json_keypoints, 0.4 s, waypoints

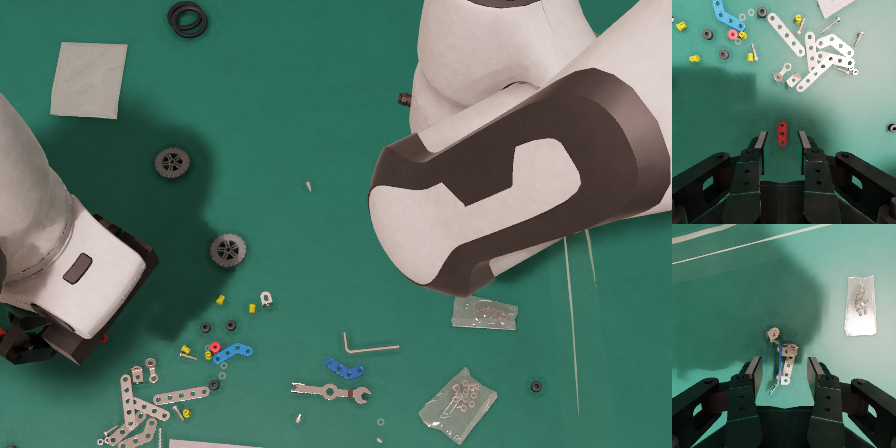R 410 -113 40, 1 -1 -100, -98 20 -1, 40. L 288 198 47, 0 0 -100, -88 48 0, 26. Camera 51 -30 764, 42 2 -90, 5 -100 0
{"right": {"points": [408.3, -111.3, 159.9, 439.1, -119.1, 40.3, 380.0, -107.1, 39.6]}, "left": {"points": [288.1, 198.1, 166.6, 268.0, 208.7, 46.6, 308.1, 186.6, 46.6]}}

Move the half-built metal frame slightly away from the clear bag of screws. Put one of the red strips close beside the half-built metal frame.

{"right": {"points": [406.0, -115.6, 147.4, 435.8, -120.8, 27.5, 376.9, -109.7, 27.4]}, "left": {"points": [288.9, 199.5, 151.7, 269.0, 209.9, 31.7, 309.0, 187.9, 31.8]}}
